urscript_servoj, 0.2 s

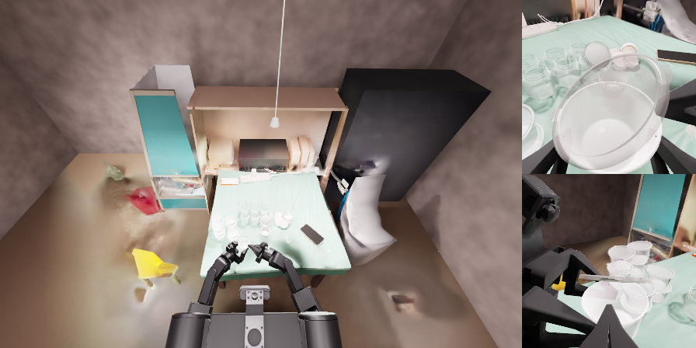R joints -14 10 22 -85 -17 39 7, 437 35 180, 48 88 -3, 88 -48 0, 0. L joints 5 -10 -11 95 17 -26 -27, 451 74 147, 74 -60 -30, -62 -78 4, 61. Camera -76 -3 1305, 69 -2 -72, -1 -100 2
servoj([-0.2426, 0.1685, 0.3906, -1.4854, -0.3034, 0.6869, 0.1284]) # right
rq_move(255) # right
servoj([0.0858, -0.1753, -0.1986, 1.6643, 0.3042, -0.4495, -0.4742]) # left
rq_move(101) # left

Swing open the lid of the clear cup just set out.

servoj([-0.3478, 0.1499, 0.4190, -1.4087, -0.3787, 0.7543, 0.1922]) # right
rq_move(106) # left
